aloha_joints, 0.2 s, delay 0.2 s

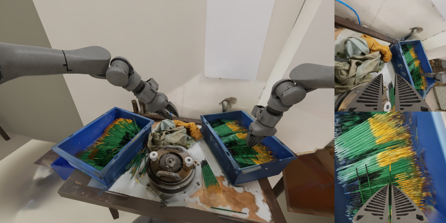R joints 36 -64 -124 -79 131 -60 -29, 395 -418 114, 16 -1 -99, -6 -100 0, 3. L joints -31 51 107 -100 -152 33 26, 444 -12 258, 31 -59 -75, -19 -81 56, 31. Base. Camera -116 26 636, 85 -1 -53, 0 -100 2
[-0.543, 0.895, 1.868, -1.738, -2.660, 0.584, 0.446, 0.26, 0.636, -1.116, -2.157, -1.373, 2.284, -1.056, -0.500, 0.02, 0.000, 0.000, 0.000]

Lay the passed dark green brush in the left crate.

[-0.543, 0.895, 1.868, -1.738, -2.660, 0.584, 0.446, 0.27, 0.678, -1.123, -2.156, -1.373, 2.330, -1.096, -0.550, 0.00, 0.000, 0.000, 0.000]
